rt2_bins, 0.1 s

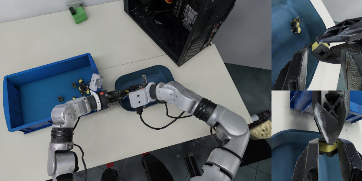R 358 -43 132, 40 72 -56, 83 -2 56, 15. L 358 -28 133, 16 -95 -27, -54 -32 78, 33. Camera 118 -9 761, 35 -9 -93, -25 -97 0

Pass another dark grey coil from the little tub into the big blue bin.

0 128 128 128 128 128 128 255 128 127 128 128 128 128 152
